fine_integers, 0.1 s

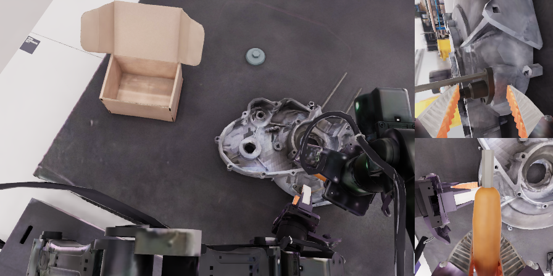R 318 -171 187, 5 2 -100, 99 -13 5, 18. L 311 -151 55, 92 -5 -40, -40 2 -92, 45. Camera 134 3 750, 31 12 -94, 37 -93 0
31842,-17126,18696,23380,20619,777,1795,31135,-15060,5538,-14732,15481,-10184,4505

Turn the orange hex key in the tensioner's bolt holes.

31817,-17156,18895,26130,17083,958,0,31135,-15060,5538,-14732,15481,-10184,4385
